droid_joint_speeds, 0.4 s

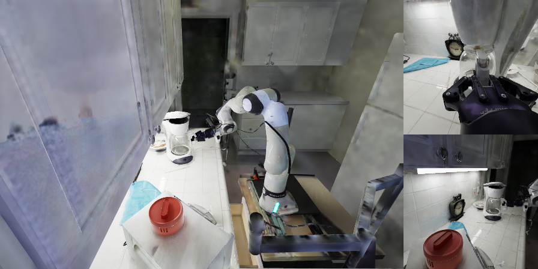R joints -41 15 -21 -127 99 106 40, 479 -412 341, 96 20 -21, 20 -98 0, 29. Camera 454 827 999, -3 -89 -45, -100 4 0

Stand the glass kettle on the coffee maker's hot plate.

[-0.01, 0.00, 0.02, 0.00, 0.00, 0.01, 0.00, 1.00]
